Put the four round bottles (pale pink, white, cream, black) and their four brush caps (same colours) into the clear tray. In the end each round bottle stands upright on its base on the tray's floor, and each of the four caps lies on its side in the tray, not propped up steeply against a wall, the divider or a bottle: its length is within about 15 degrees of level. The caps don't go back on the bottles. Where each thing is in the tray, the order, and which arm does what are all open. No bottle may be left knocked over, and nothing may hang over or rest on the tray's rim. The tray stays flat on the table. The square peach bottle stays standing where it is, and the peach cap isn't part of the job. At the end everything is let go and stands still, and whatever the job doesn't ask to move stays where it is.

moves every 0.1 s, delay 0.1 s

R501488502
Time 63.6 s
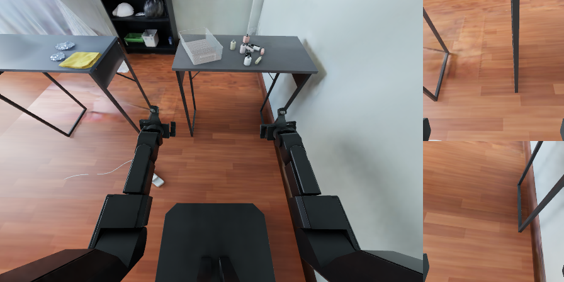C560 R571631348508555583599484501099e578606230 L438629350493552585599513500099e430607232

R502474505500501502500 L501502498
R504452509503500503500 L501502499
R507436515505500503500 L501502499
R512425518506500503500 L501502499
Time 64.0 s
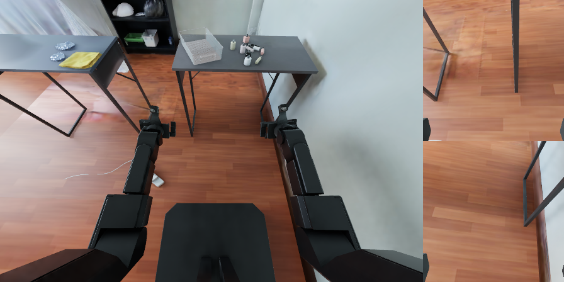C560 R569624347505560580599488503099e579605232 L438629350493552585599513500099e430607232

R511425517506500504500 L501502499
R511428515506500504500 L500502499
R509431514505499504500 L500502499
R511431513505500503500 L500502499
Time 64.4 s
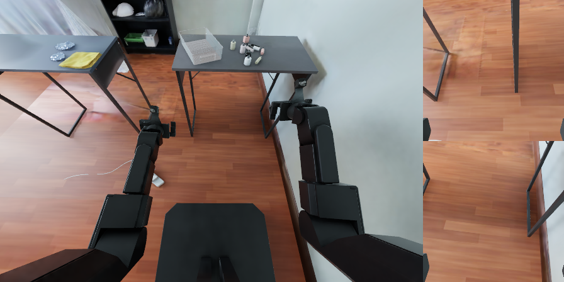C560 R571601352499559581600495504099e582603241 L438629350493552585599513500099e430607232

R511430513506500503500
R510431512506502502500
R510432512505504501500
R508439510506504501500
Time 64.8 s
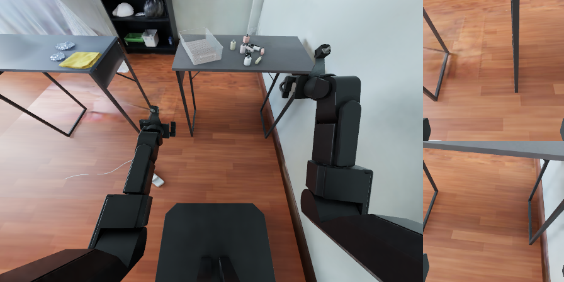C560 R573581355497558582600499505099e584599252 L438629350493552585599513500099e430607232

R507448508506504500500
R507471503503503500500
R504485502e507494506
R504494500e508496501
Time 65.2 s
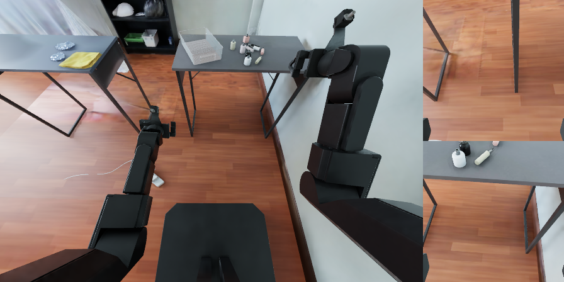C560 R574564358500554584600500500099e584594262 L438629350493552585599513500099e430607232

R503495500
R500495500
R499495500
R499495500
R500496500
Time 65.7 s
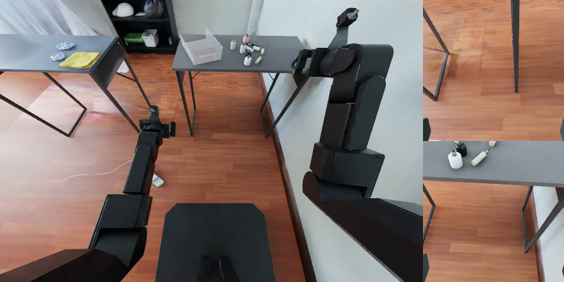C560 R575564358500554584600500499099e586593262 L438629350493552585599513500099e430607232

R501497501
R501498500
hold
hold
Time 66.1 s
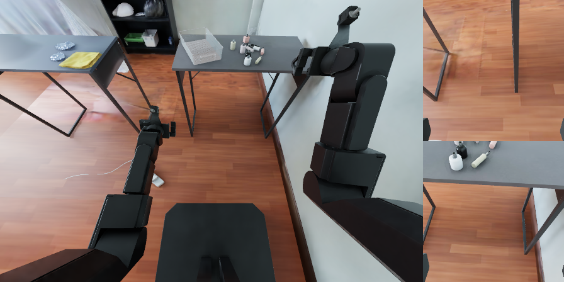C560 R575563358500553585600500500099e586593263 L438629350493552585599513500099e430607232

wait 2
B505499502
B510499504
B515498505
B519498507
B520497507
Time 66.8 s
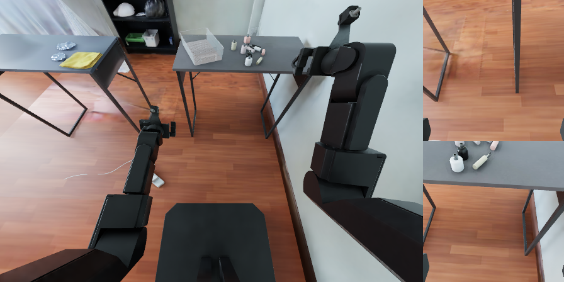C561 R577565359499553585600500501099e589595264 L439631349492552585599513502099e433609231

B520497507
B520497508
B520497508
B521497507
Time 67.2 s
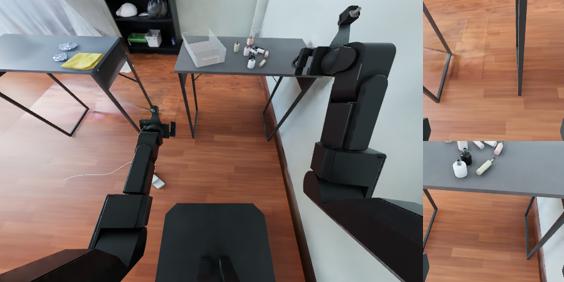C560 R581565359501553585600500499099e591595263 L443631351494552585599513500099e434609233

B521497507
B521497507
B521497507
B520497508
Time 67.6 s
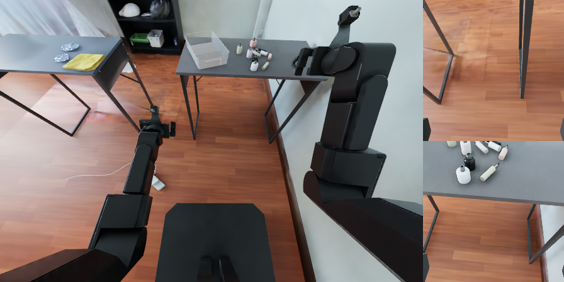C559 R578563362500553585600500501099e590593267 L441629352492552585599513501099e434607234

B520497508
B520497508
B520497507
B521497507
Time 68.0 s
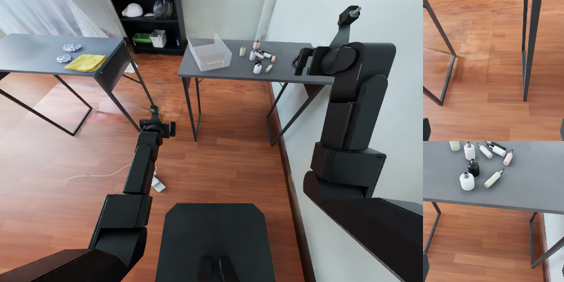C560 R579562360502553585600500498099e589593264 L442628353494552585599513499099e432606235

B521497507
B521497507
B521496508
B520496508
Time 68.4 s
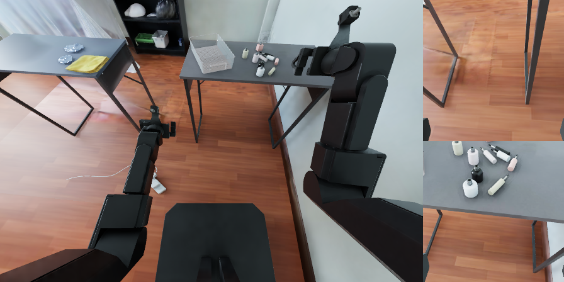C560 R579564360501553585600500499099e590594265 L442630352493552585599513500099e433608234

B520496508
B520497507
B520497507
B521497507
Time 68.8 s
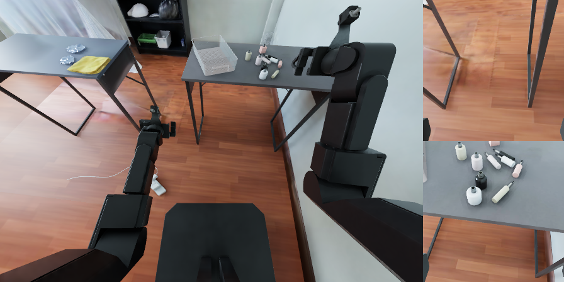C560 R580561364500553585600500500099e591592268 L442628354493552585599513501099e435605236

B521497507
B521497508
B520497508
B520497507
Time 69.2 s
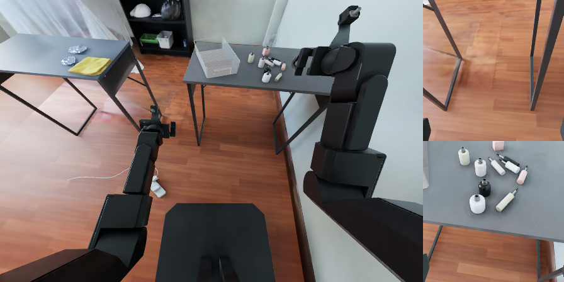C560 R578565359500553585600500500099e590595264 L441631349492552585599513501099e434609231

B520497507
B520497508
B521497508
B521497507
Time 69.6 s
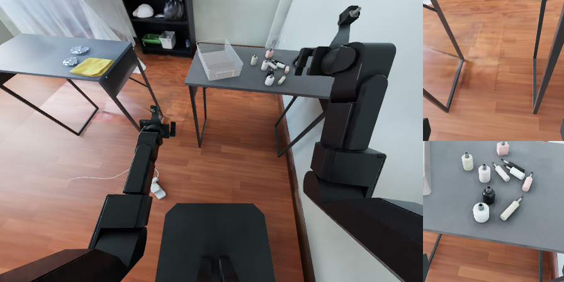C561 R579564360501553585600500499099e590594264 L442630351493552585599513500099e433608233

B521497507
B520497507
B520497507
B520497508
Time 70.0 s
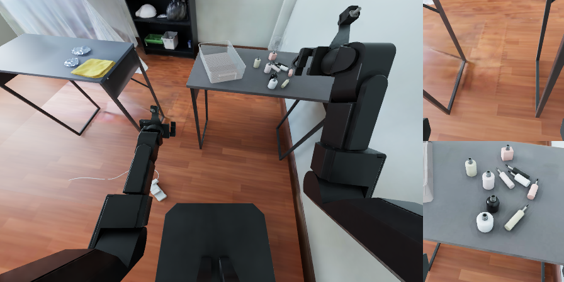C560 R580564362500553585600500500099e592595266 L443631352493552585599513501099e435608234

B520497508
B521498508
B521498507
B521498507
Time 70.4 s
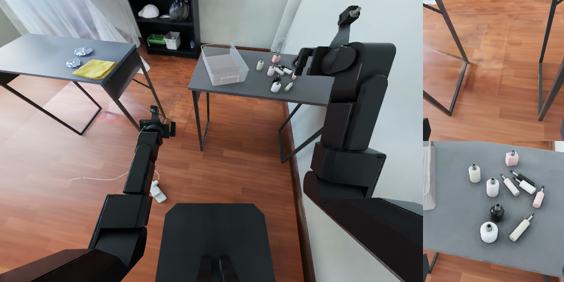C560 R577560365500553585600500500099e588591270 L440627356493552585599513501099e432605238

B521498507
B521498507
B520499508
B520499508
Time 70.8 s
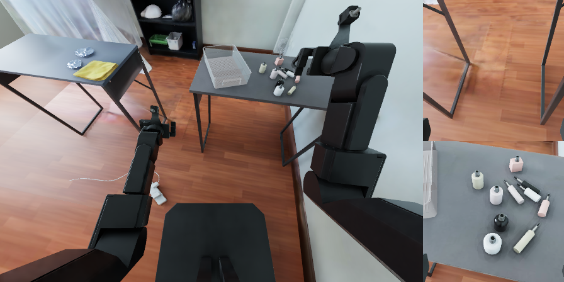C560 R579562361500553585600500500099e590592266 L442628352493552585599513501099e434606234

B520499508
B521499507
B521499507
B521499507
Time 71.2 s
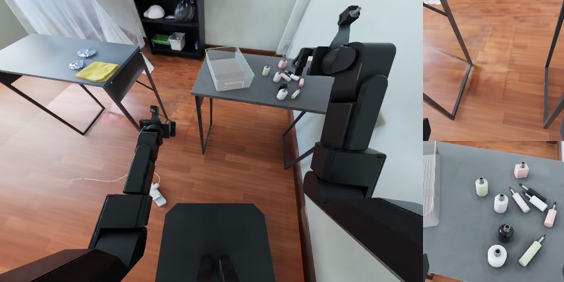C560 R581563360501553585600500499099e591594264 L443630351493552585599513500099e435607233

B521499507
B521500508
B521500508
B521500508
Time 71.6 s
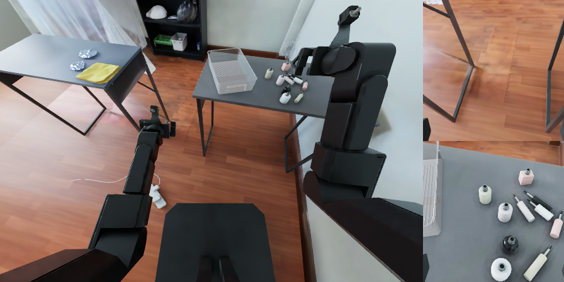C560 R577563361500553585600500500099e588593265 L439629351493552585599513501099e432607233

B521499507
B521499507
B521499507
B520499507
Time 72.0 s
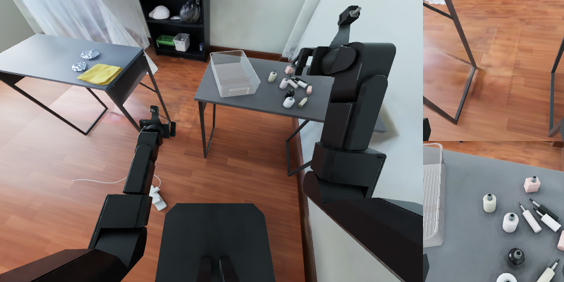C560 R579563359500553585600500500099e590594263 L442629350493552585599513500099e434607232

B520499508
B520499508
B521499507
B521499507
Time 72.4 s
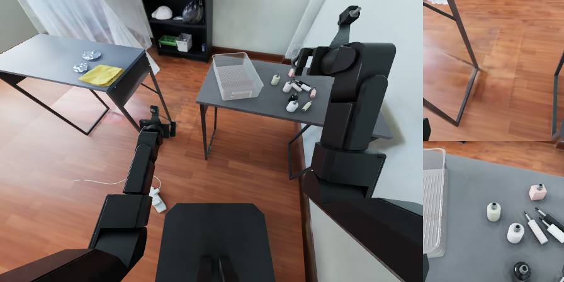C560 R580564359500553585600500500099e591595263 L443630349493552585599513501099e435608231

B521499507
B521499508
B521500508
B521500508
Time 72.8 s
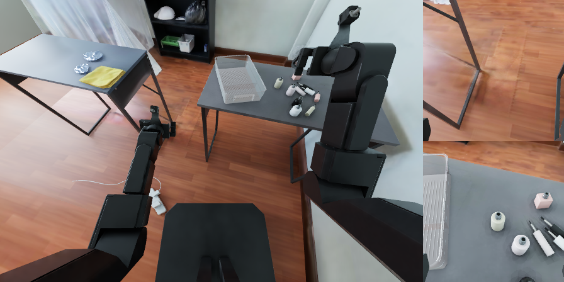C560 R579562361500553585600500500099e590592265 L442628351493552585599513501099e434606233

B521500507
B521499507
B521499507
B521499507
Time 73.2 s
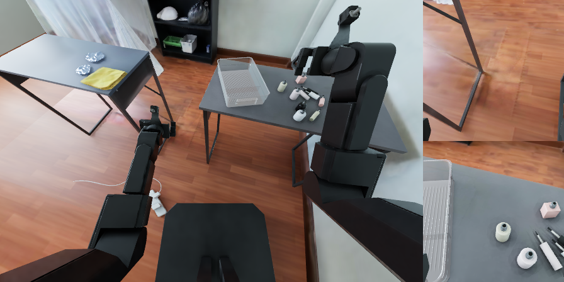C560 R580563359500553585600500500099e592594263 L443630350493552585599513501099e435607232

B521499508
B521499508
B521499508
B521499507
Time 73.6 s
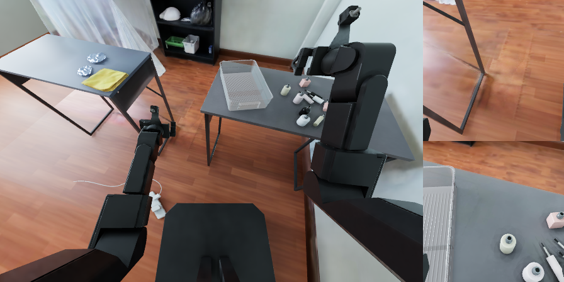C560 R580564361500553585600500501099e591594265 L442630351492552585599513501099e435608233

B520499507
B520499507
B520499508
B521499508
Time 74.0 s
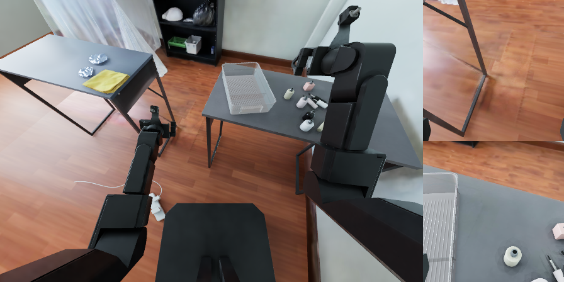C560 R577565363501553585600500499099e587595267 L440631355494552585599513500099e431609237

B521499508
B521499507
B521499507
B521499507
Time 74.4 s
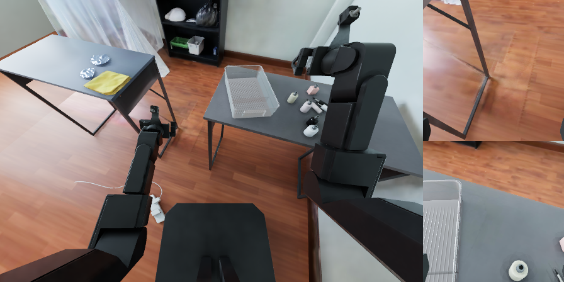C560 R579563361500553585600500500099e590594265 L442629352493552585599513500099e434607234

B521499507
B521500508
B521500508
B521499508
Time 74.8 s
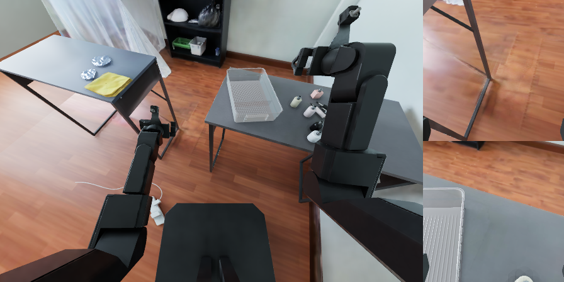C560 R582566361500553585600500500099e593596265 L444632352493552585599513501099e437610234

B521499508
B521499507
B521499507
B521499507
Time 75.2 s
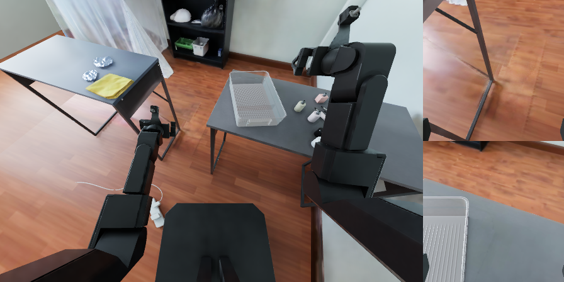C560 R580563362500553585600500500099e591593266 L442629352493552585599513501099e434607234

B521499507
B521499508
B521499507
B515500505
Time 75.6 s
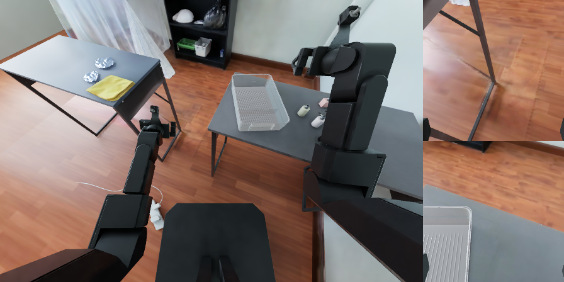C561 R580562358500553585600500500099e591593262 L443629349493552585599513501099e435606231

B510500503
B506500502
hold
hold
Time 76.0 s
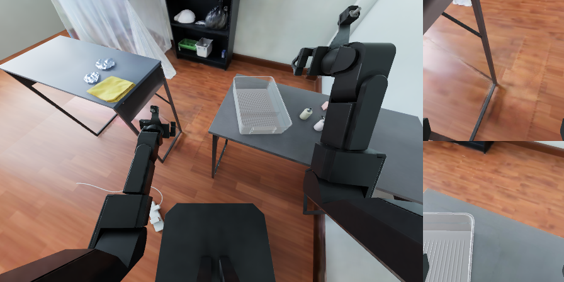C560 R580562356501553585600500499099e590592260 L443628348494552585599513500099e434606230

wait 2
R504500499493496499500
R508501498486492499500
R519493502486493497500
R521493503486494497500e562453509
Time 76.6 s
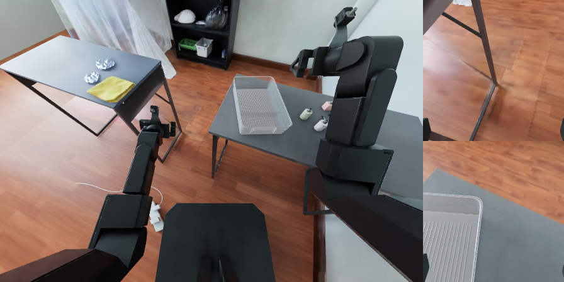C560 R579564354494563578600501507099e593590261 L443628348494552585599513500099e434606230

R518498502485493497500e579436502
R528502498484493489500
R522498500485493493500
R512500501484492495500e537436507
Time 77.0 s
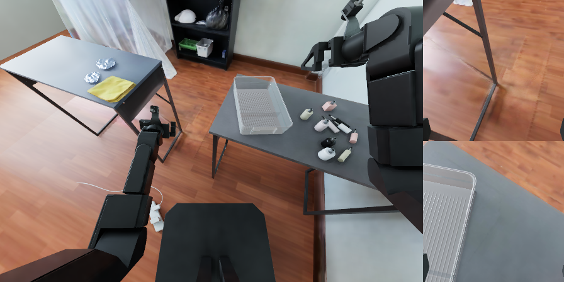C560 R585562353486580559598502521099e619566263 L443628348494552585599513500099e434606230

R520501500484494492500e533433506
R526498500485494491500
R522499500485493492500
R520501501485494492500
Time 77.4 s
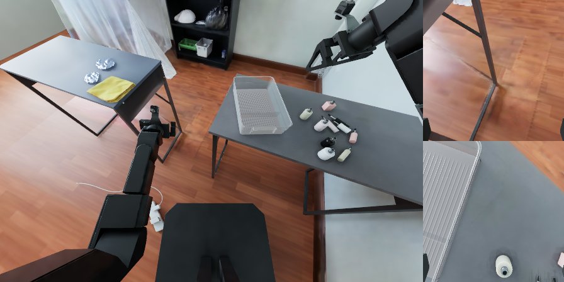C560 R588563352485592537594502535099e630542266 L443628348494552585599513500099e434606230

R523500500486494491460
R525499499486495491460
R525503498485495490471e494444512
R524506498486494489492e489450514
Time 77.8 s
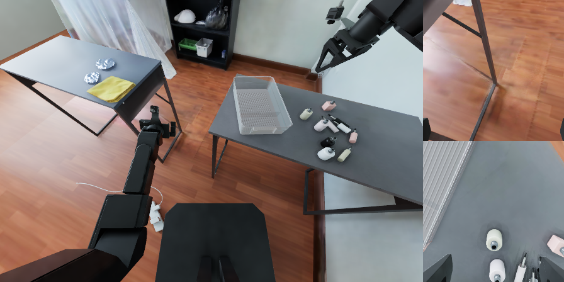C560 R593564350490599514588502547059e631522271 L443628348494552585599513500099e434606230

R521514497490497491500
R513522496493498494500
R501532493495498498500
R498540490497499499500e497501503
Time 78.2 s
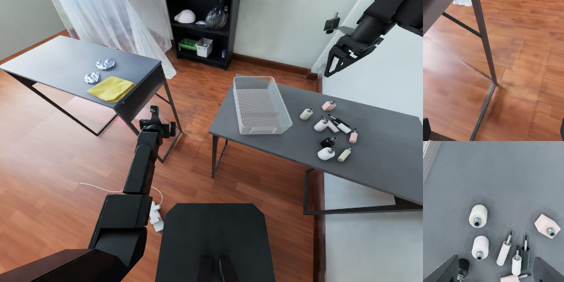C560 R600566349499600503586500552055e629511274 L443628348494552585599513500099e434606230

R499541488e498499502
R501530487497499498500
R501515494
R503515493
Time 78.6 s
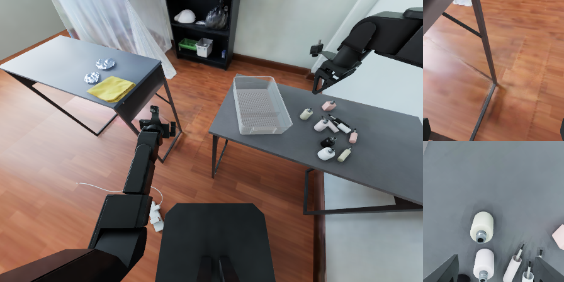C560 R598581346500600500585501552055e628512275 L443628348494552585599513500099e434606230

R504520490e501498499
R504520490e500497500
R505512492
R502501499
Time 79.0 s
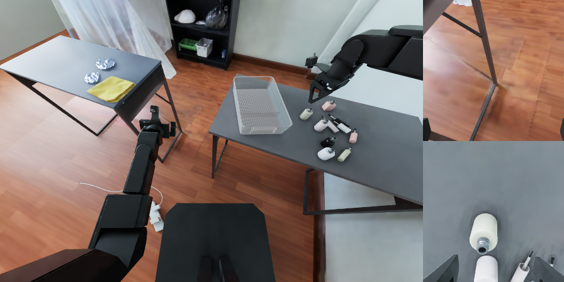C560 R599589343500600498585501552055e628513276 L443628348494552585599513500099e434606230

R501502498
R502505497
R503507496e500495500
R504509495e499494500
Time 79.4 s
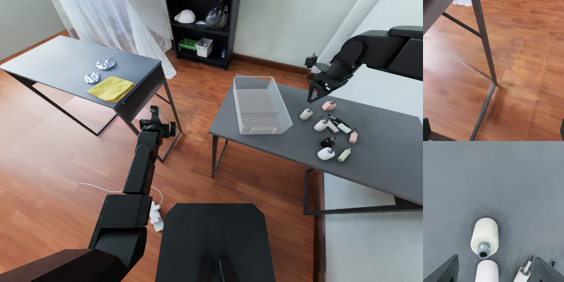C560 R598589343499600500585501552055e628513276 L443628348494552585599513500099e434606230

R504503496
R501496501
R500495501
R500497500
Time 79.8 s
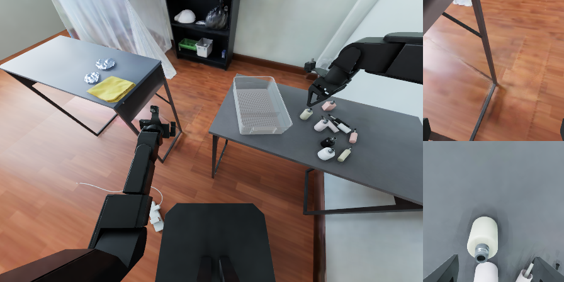C560 R599592342500600499585500552055e627512276 L443628348494552585599513500099e434606230

R500497500
R500497500
R501497500
hold
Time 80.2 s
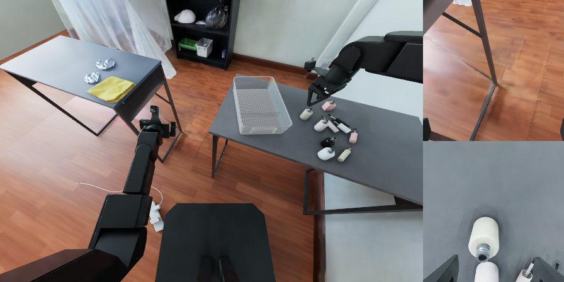C560 R599592342500600499585500552055e627512276 L443628348494552585599513500099e434606230

hold
hold
hold
hold
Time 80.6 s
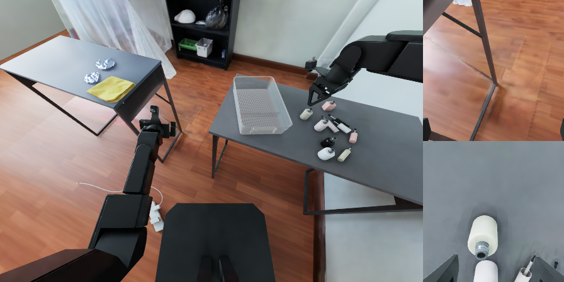C560 R599591342500600499585500552055e627511276 L443628348494552585599513500099e434606230

R497508498
R495515495
R496523491
R497529489499499499500
R500531488
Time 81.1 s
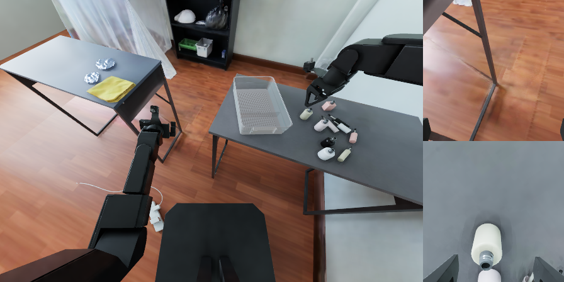C560 R598594342499600502586499552055e627512276 L443628348494552585599513500099e434606230

R500527488497499499500
R500521491
R500520492
R500518493
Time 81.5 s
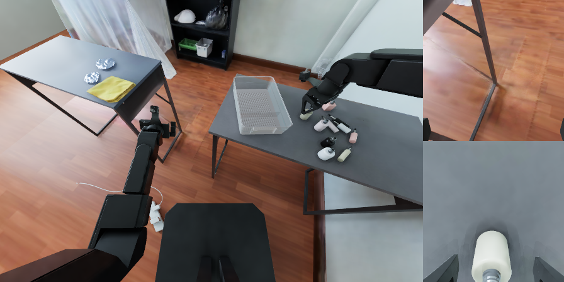C560 R598601340500600502586499552055e627515276 L443628348494552585599513500099e434606230

R500516493
R499512495499499499466
R499510496499499499466
R499510495498499499480
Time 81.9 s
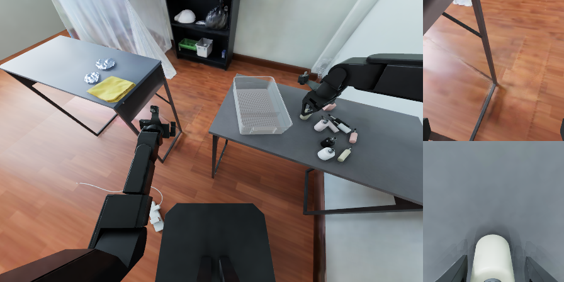C560 R598603339500600502586499552042e627516276 L443628348494552585599513500099e434606230

R499510495498499499494
R499510495498499500493
R499510495498499500493
R499498499
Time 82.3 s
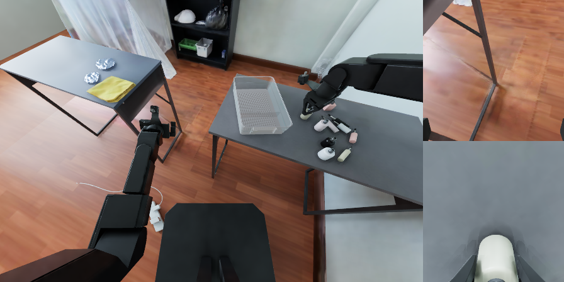C560 R598603339500600502585499552029e627516276 L443628348494552585599513500099e434606230

R500486502
R492468509500498500490
R484452519502496501490
R479455523505494502504
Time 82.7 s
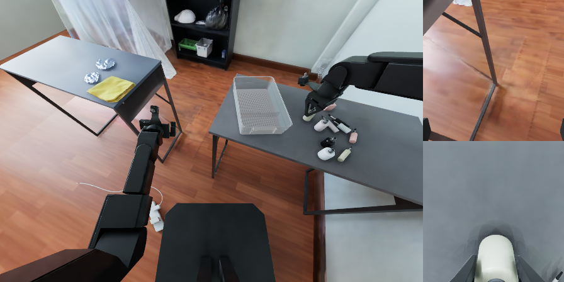C560 R599600337503600495585500553029e627515277 L443628348494552585599513500099e434606230

R477470520506494502500
R481484511503495501490
R484486508502496501490
R485485510503496501504
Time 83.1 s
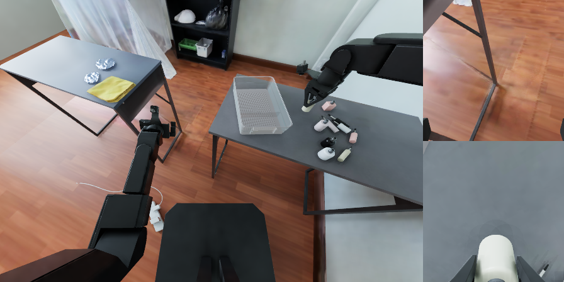C560 R594593341502600498582500558029e625512278 L443628348494552585599513500099e434606230

R485483511503495502500
R485482511503495502490e492486507
R486482512504497501490e492485507
R491484510503497499504
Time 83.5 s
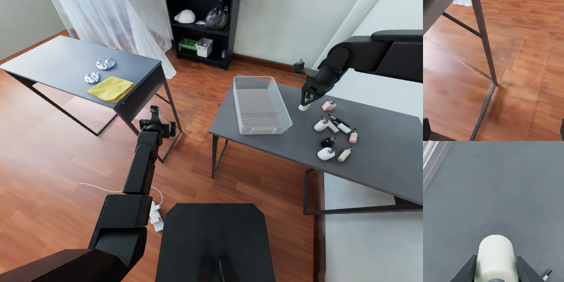C560 R591592341500600498579501561029e624511279 L443628348494552585599513500099e434606230

R492490507
R494491506502499501490
R494490506
R495490506502499501504
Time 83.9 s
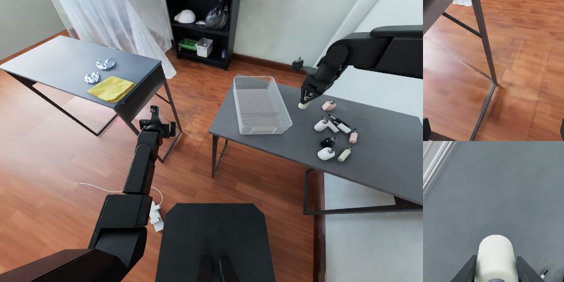C560 R590590342501600498578500562029e623509280 L443628348494552585599513500099e434606230

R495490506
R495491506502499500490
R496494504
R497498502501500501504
